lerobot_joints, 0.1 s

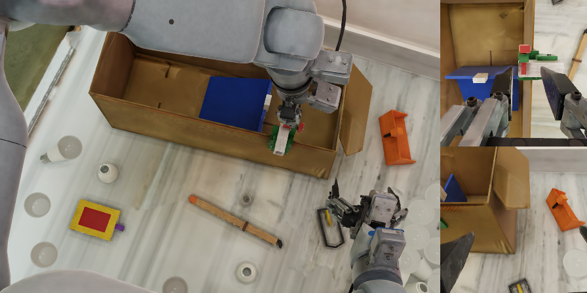R joints -92 66 21 116 22 -26 9, 414 -206 236, 80 13 -58, 14 -99 -2, 101. L joints -36 -80 99 -80 -74 41 28, 482 -44 295, 1 -16 -99, -100 -6 0, 28. Camera 110 -14 1211, 29 9 -95, 30 -95 0
{"right_j1.pos": -91.8, "right_j2.pos": 66.1, "right_j3.pos": 21.4, "right_j4.pos": 115.5, "right_j5.pos": 22.3, "right_j6.pos": -25.8, "right_j7.pos": 9.1, "right_grip.pos": 100, "left_j1.pos": -36.3, "left_j2.pos": -79.5, "left_j3.pos": 98.8, "left_j4.pos": -79.7, "left_j5.pos": -73.8, "left_j6.pos": 40.7, "left_j7.pos": 27.8, "left_grip.pos": 28}

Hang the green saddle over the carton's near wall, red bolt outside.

{"right_j1.pos": -91.8, "right_j2.pos": 66.1, "right_j3.pos": 21.4, "right_j4.pos": 115.5, "right_j5.pos": 22.3, "right_j6.pos": -25.8, "right_j7.pos": 9.1, "right_grip.pos": 100, "left_j1.pos": -35.4, "left_j2.pos": -79.9, "left_j3.pos": 99.1, "left_j4.pos": -79.0, "left_j5.pos": -73.7, "left_j6.pos": 40.3, "left_j7.pos": 27.4, "left_grip.pos": 27}
